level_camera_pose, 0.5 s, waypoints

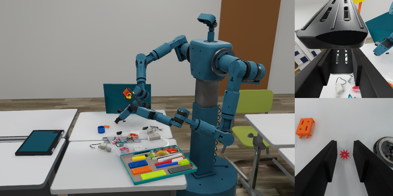R -218 850 1856, -69 71 15, 22 1 98, 23. L -74 622 1534, -78 -6 63, 55 41 73, 24. Camera 876, 0 34 94, 100 0 0
R446713714431571515522501598023 L481656633422494563555541573024

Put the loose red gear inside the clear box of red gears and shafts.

R445715714431571515522501598023 L481656633422494563555541573000
